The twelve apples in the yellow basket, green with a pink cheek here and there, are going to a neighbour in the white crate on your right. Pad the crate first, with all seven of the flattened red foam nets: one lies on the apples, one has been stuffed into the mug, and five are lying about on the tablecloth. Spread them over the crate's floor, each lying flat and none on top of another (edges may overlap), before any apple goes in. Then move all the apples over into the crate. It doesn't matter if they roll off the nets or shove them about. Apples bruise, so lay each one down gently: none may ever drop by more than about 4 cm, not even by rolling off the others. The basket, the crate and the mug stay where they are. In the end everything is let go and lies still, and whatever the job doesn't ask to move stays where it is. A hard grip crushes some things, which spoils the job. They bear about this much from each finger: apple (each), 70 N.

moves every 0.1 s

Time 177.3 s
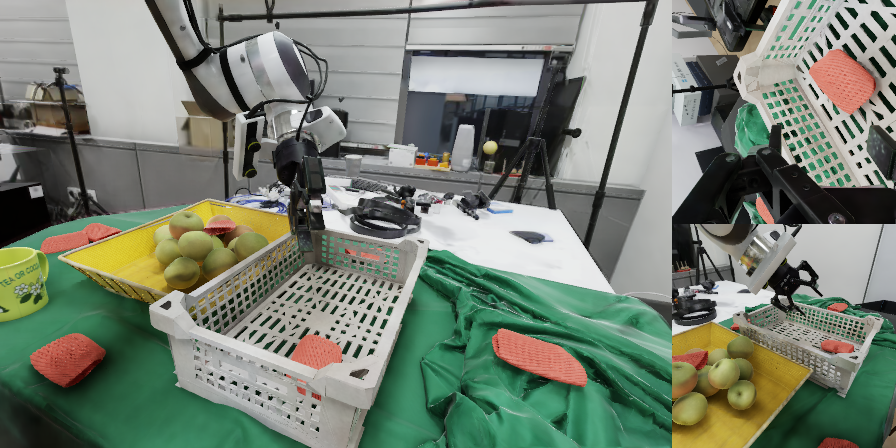C519 R494545360522564426473576558066e441432321

R474494529502484512506
R473495534502483513506
R475496532502484512505
R474497534502484512500
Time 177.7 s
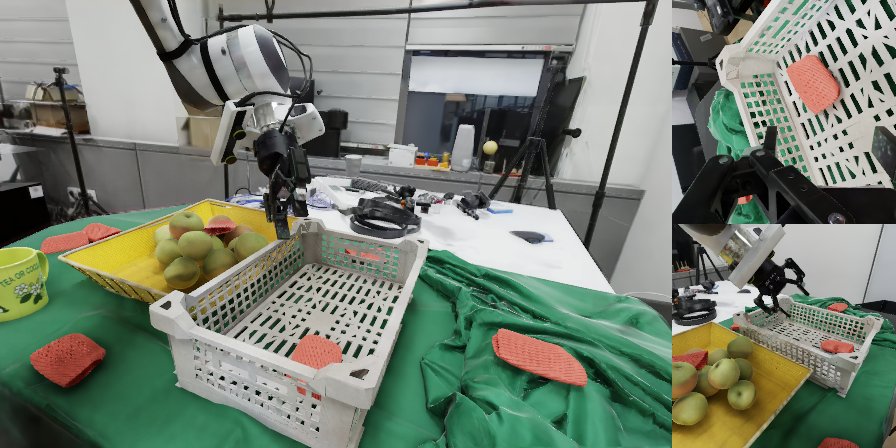C519 R486544369525568431456572554072e439431321

R473498536502483513500
R476499533502485512500
R474501536502484513500
R473503538502483513500
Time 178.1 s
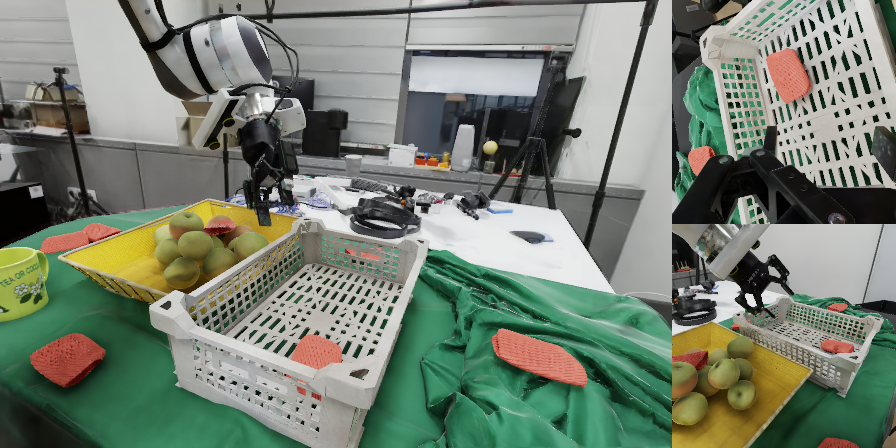C519 R479543379528572436440565547072e437432322

R475505536502485512500
R473506539502485513505
R472507541502484514505
R474507538502485513505
